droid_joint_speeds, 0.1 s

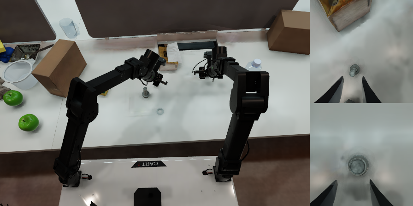R joints -3 112 79 -24 -1 -2, 483 -322 45, 49 -1 -87, -1 -100 0, 48. L joints -39 129 110 -37 -3 -2, 445 -48 70, 41 -29 -86, -58 -81 0, 27. Camera -130 -44 832, 50 0 -87, -3 -100 -2

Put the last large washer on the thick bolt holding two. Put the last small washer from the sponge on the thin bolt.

[0.14, -0.26, -0.41, 0.22, 0.01, -0.01, 0.44, 0.06, -0.22, -0.41, 0.21, -0.06, -0.05, 0.69]
